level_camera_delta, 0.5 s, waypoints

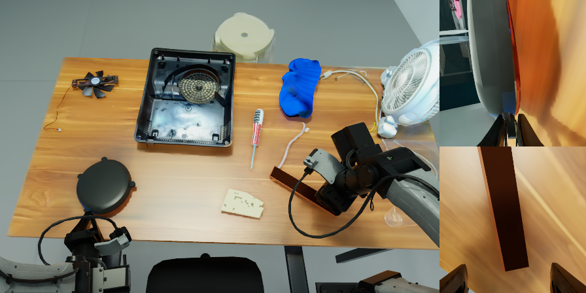R 293 711 236, -4 99 15, 66 -9 74, 64. L -300 786 185, -19 32 93, 6 95 -31, 11. Camera 818, 3 89 45, 100 -4 0

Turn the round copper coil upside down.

R500500500500500500501 L501509497494499499489
